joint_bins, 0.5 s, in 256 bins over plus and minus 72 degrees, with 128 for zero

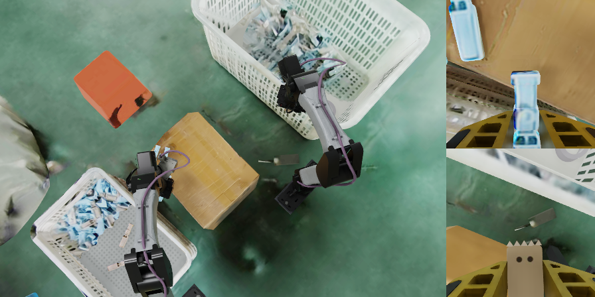R joints -28 82 73 -73 7 36, 226 -451 448, 6 -17 -98, -90 -43 2, 25. L joints -35 124 98 -58 6 30, 353 43 336, 4 -16 -99, -91 -41 3, 18. Camera 82 20 1506, 18 -18 -97, -71 -70 0

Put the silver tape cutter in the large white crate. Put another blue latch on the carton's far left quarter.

86 156 155 132 118 87 0 122 165 187 107 127 121 0
